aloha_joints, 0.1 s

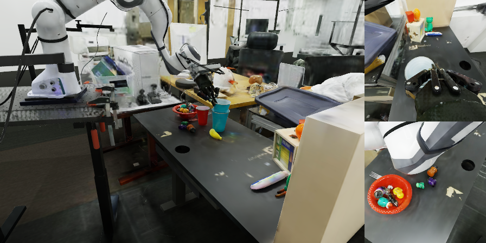R joints 10 61 -5 -83 -71 129 -43, 716 -83 162, 24 -75 -61, -96 -28 -4, 7. Camera 351 -1141 548, 17 90 -40, 98 -18 1
[0.172, 1.070, -0.092, -1.453, -1.230, 2.244, -0.755, 0.08]

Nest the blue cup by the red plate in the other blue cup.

[0.174, 1.083, -0.095, -1.440, -1.234, 2.244, -0.743, 0.00]
